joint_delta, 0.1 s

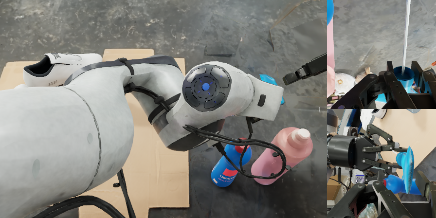R joints -4 14 -25 -111 50 76 107, 482 -319 319, -16 88 -45, 44 -34 -83, 52. L joints -28 18 -19 -119 24 176 6, 481 -244 256, 40 -49 -77, 91 34 25, 32. Camera 125 0 855, 49 -4 -87, -8 -100 0

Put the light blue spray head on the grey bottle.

R500533506543494472520501 L508449502442500521494468
